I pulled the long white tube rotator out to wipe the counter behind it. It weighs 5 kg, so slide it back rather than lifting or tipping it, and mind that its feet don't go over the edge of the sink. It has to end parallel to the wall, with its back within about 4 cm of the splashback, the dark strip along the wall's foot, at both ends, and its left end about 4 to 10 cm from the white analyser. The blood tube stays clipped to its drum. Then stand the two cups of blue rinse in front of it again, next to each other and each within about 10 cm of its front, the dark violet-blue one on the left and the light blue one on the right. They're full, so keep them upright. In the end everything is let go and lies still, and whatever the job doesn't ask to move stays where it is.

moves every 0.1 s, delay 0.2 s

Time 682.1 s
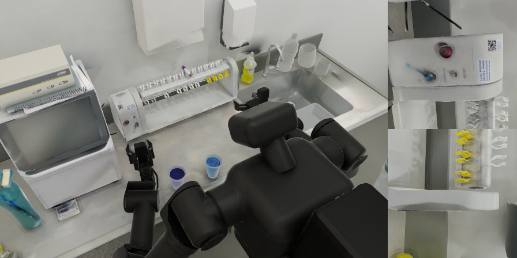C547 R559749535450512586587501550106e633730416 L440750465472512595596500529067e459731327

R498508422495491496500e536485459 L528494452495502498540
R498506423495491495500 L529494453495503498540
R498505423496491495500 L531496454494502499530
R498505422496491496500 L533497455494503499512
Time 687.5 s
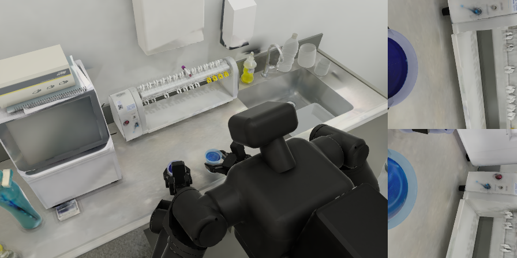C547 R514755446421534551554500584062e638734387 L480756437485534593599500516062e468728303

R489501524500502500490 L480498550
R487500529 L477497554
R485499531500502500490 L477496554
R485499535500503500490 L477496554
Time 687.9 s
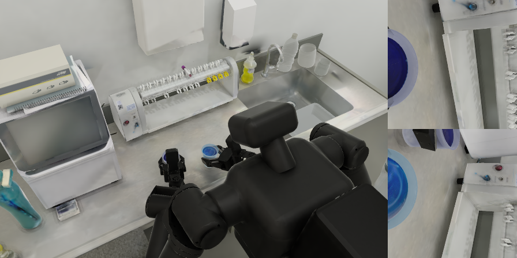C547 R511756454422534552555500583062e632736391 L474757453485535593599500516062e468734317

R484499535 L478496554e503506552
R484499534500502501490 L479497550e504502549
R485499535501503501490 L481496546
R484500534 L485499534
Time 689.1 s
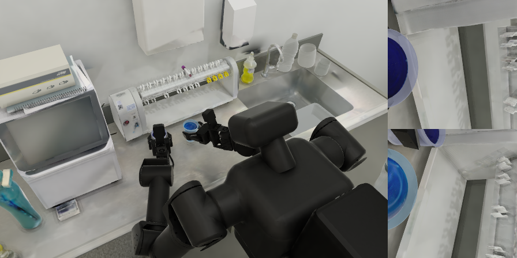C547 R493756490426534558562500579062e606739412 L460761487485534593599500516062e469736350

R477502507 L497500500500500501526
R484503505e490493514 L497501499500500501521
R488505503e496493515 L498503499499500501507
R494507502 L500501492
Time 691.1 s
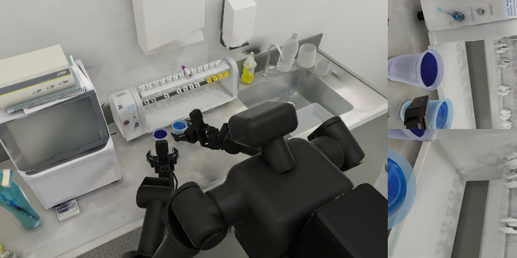C547 R480762497426534559562500578087e597733425 L465755460485534593599500516087e464734323

hold
hold
hold
hold
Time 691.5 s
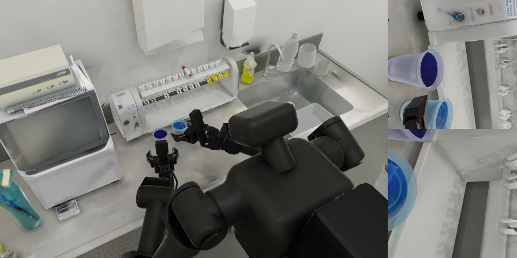C547 R480763497426534558562500578087e597733426 L465755460485534593599500516087e463734323

R506498496 L501499498
R511496492 L501499497
R520494484 L501499494
R526492479 L501499492
R532491475 L501498490
R534490472 L501497489
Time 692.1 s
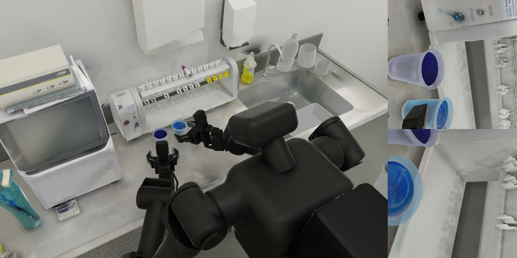C547 R485760493426533559562500578087e604734424 L465754458485533593599500516087e463733322

R534490473499500499519 L501498490500500500519
R531491475499500499519 L501498491500500500519
R523492482500500500515 L501499492500500500514
R517496486 L501499494
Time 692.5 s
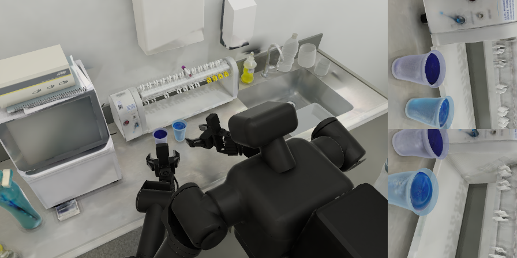C547 R498756483427534559563500578096e618734419 L466753454485533593599500516097e463732318

R509498493 L500500497
R503499497
hold
hold
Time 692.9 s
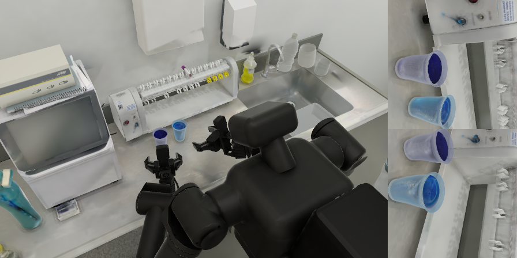C547 R503754478427534559562500578107e625733417 L466753452485533593599500515106e463731316

hold
hold
hold
hold
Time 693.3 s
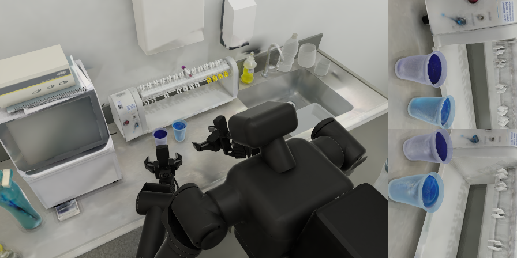C547 R503754478427534559562500578107e625733417 L466753452485533593599500516106e463731316

hold
hold
hold
hold
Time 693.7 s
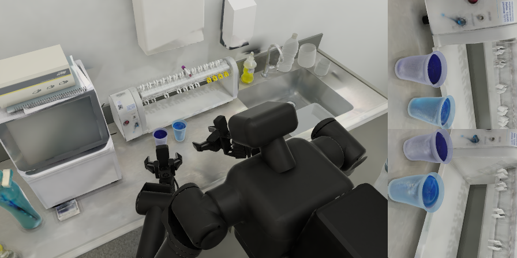C547 R503754478427534559562500578107e625733417 L466753452485533593599500516106e463731316

hold
hold
hold
hold
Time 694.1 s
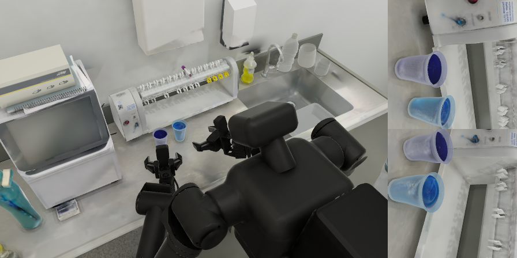C547 R503754478427534559562500578107e625733417 L466753452485533593599500516106e463731316

done
